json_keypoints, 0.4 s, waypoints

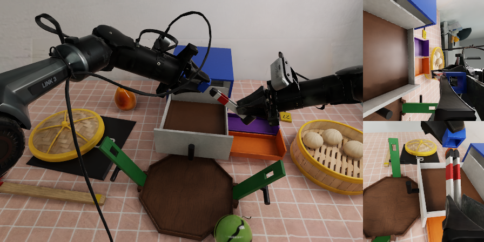R 430 -122 182, 26 85 -47, 96 -26 7, 16. L 455 -17 236, 24 -84 -49, -10 -52 85, 28. Camera 15 33 510, 74 -1 -67, -1 -100 1
{"right": {"points": [399.2, -224.0, 237.9, 412.7, -117.7, 180.8, 447.5, -127.0, 183.2]}, "left": {"points": [425.2, 83.1, 294.5, 452.2, -29.8, 255.9, 456.8, -4.9, 215.6]}}

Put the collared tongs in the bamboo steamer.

{"right": {"points": [399.3, -223.2, 238.9, 416.2, -118.6, 180.7, 444.0, -126.1, 182.5]}, "left": {"points": [421.6, 71.2, 284.8, 448.8, -40.1, 243.6, 453.0, -18.4, 208.4]}}
